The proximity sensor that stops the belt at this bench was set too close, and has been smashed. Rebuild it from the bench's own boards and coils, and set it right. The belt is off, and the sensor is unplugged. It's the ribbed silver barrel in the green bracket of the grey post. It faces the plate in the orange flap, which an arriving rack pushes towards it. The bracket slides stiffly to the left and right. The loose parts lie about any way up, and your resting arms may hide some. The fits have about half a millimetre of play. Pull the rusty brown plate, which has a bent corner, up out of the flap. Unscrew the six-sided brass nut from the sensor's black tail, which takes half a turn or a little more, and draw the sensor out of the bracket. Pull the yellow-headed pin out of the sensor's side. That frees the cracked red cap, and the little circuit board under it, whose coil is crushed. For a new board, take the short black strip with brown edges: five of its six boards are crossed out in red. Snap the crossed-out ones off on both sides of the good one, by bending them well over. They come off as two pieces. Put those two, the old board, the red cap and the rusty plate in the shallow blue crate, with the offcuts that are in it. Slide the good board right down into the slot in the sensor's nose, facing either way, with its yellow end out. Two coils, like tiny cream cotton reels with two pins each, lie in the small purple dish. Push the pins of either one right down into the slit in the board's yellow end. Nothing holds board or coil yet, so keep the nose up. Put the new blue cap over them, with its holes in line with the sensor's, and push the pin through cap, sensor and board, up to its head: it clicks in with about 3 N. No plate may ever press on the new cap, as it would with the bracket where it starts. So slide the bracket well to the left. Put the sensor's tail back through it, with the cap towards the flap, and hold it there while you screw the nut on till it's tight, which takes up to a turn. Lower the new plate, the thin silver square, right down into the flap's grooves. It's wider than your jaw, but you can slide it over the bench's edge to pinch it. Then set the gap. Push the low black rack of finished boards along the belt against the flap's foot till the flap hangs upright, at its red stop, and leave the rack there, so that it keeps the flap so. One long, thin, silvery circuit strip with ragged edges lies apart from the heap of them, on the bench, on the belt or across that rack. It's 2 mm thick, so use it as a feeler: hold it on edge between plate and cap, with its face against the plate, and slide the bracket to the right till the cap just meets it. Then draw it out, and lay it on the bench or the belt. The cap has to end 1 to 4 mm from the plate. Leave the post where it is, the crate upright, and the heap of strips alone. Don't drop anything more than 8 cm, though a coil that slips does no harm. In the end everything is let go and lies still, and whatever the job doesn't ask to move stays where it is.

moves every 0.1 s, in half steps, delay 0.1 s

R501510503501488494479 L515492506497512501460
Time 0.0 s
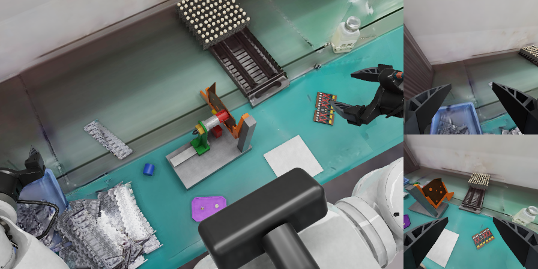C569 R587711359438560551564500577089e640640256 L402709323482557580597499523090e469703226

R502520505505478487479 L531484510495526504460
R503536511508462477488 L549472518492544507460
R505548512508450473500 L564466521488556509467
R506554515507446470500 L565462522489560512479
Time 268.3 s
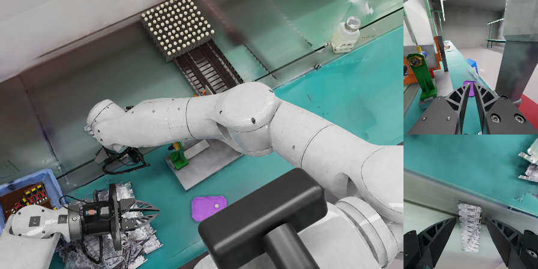C569 R446766343484598513435499424057e527667322 L480735294596525515516500401016e422671221

R498506504
R499504502
R498504499
R500506500
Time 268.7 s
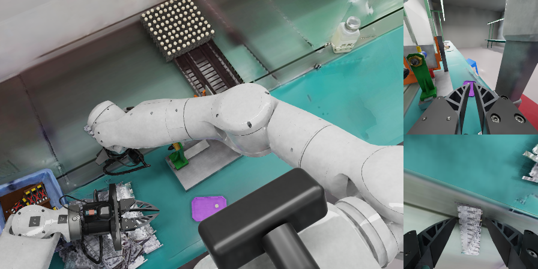C569 R446767344484598513435500424057e526667322 L480735294596525515516500401016e422671221

R500506500
R500506500
R499506497
R500500500
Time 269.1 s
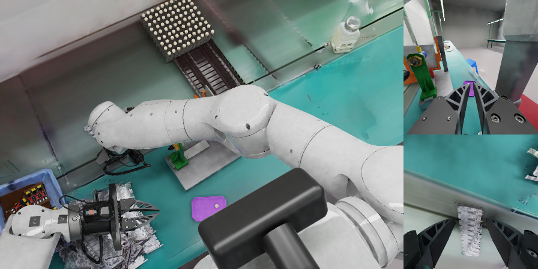C569 R446767344484598514435500424057e526667321 L480735294596525515516500401016e422671221

hold
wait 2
R500502500
R500504500
R500504500500500500471
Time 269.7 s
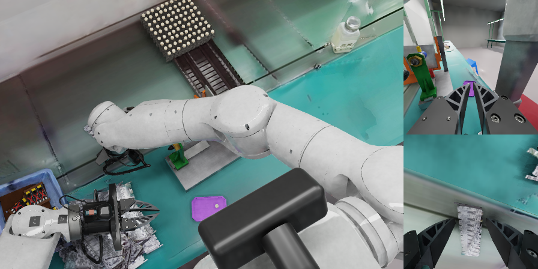C569 R446767344484598513435500424057e526667321 L480735294596525515516500401016e422671221

R500504500500500500471
R500504496500500500483
R500504496500500500489
R500504496500500500489
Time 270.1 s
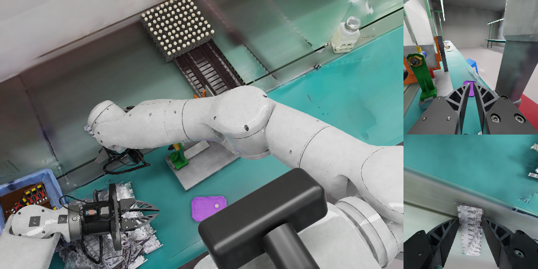C569 R446767345484598514435500424040e526667321 L480735294596525515516500401016e422671221

R500504496500500500489
R500504496
R500504496
R500504496
R501504494
R500504496
R500504496
R500504496
R500504496
R500496496
R500490496
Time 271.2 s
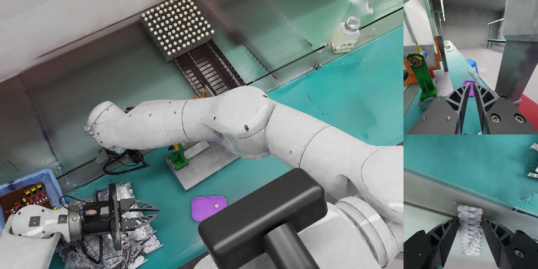C569 R446767344484598514435501424040e526667322 L480735294596525515516500401016e422671221

R499474497
R499460502
R496454503
R496454503
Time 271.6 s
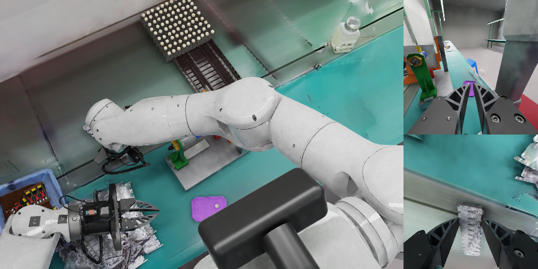C569 R446761344485598514435501424040e528665325 L480735294596525515516500401016e422671221

R496470503
R496488503
hold
hold
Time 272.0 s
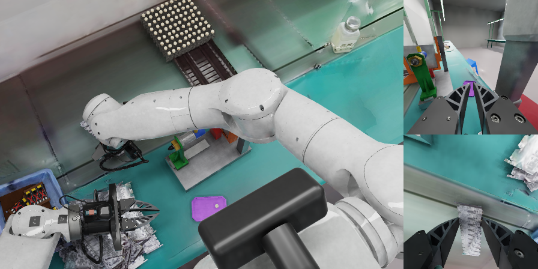C569 R446758344484598514435500424040e532663329 L480735294596525515516500401016e422671221

R506478501490510506490
R515458502483518511490
R529428509472532517490
R538410505462542523490
R542398512461546524490
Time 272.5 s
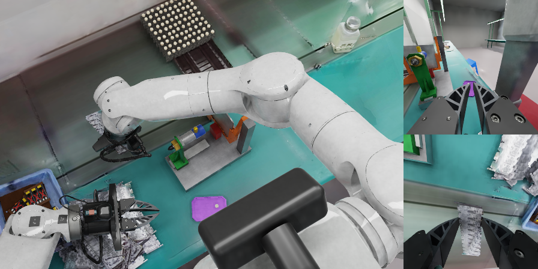C569 R451745343475597498421479442040e544662337 L480735294596525515516500401016e422671222

R543398510461544524490
R540398506461544524490 Le493490508
R544402508460544523490 Le492490510
R546404507458544522490
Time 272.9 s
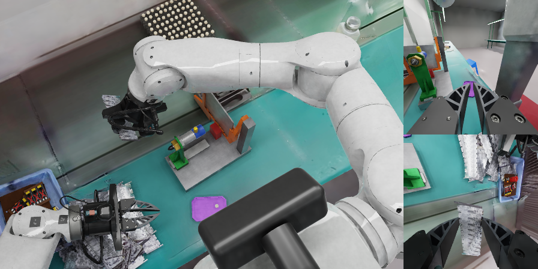C569 R459724344456588482414453480040e566660343 L480736294596524515516500401016e421670222

R549404511460544523490
R559412510457542520490
R568422510452538517490
R577432513448534512490 L503502520499494502500
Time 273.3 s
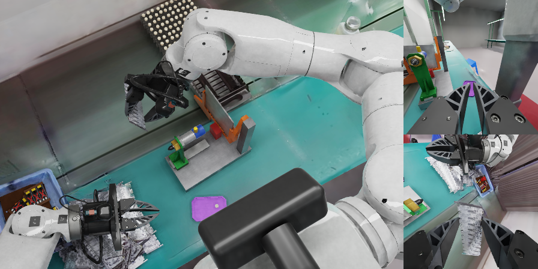C569 R470706345437572471422441523040e587659342 L480735294596525515516500401016e421670223

R584438514445532509490 L504506539497488505500
R587442516444530506490 L508508548499486506500
R586444513444526506490 L508508548499484506500
R591458513441522504490 L508508548499484506500
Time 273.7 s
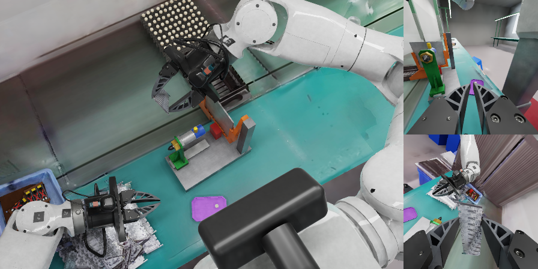C569 R487693346426552458434455560040e605657337 L480737303592529525527499404016e421670223

R595470514440520501490 L509508546499486506500
R601488519439518498490 L511508547497486505500
R604498518439516498490 L510506549499486506500
R586530518451512498490 L509506550499486506500
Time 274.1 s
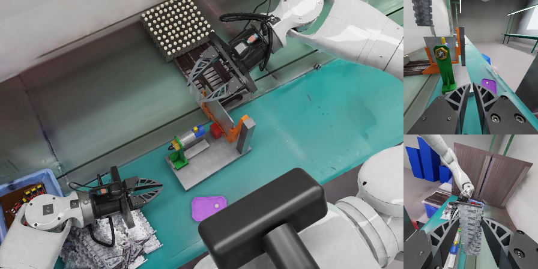C569 R507687347420530448442487581040e615654331 L481739313587534535538499407016e422672225

R567554514463508498490 L509506550499486506500
R537570507479504497490 L509506550498486508500
R513576505492502498490 L510506549498486508500
R501564498 L509504550499486506500
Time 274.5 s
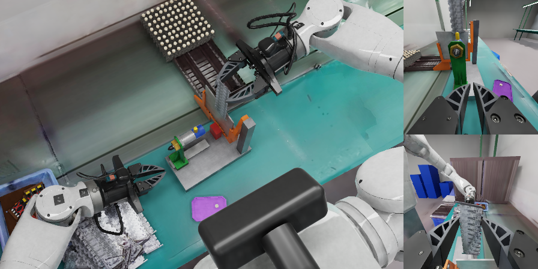C569 R515699350418522446445501584040e617656329 L482741323581539544548500412016e422673227

R501552498 L510506549499486506500
R502536501 L514502537500490504500
R502526501 L520498525
R500514500 L514498512
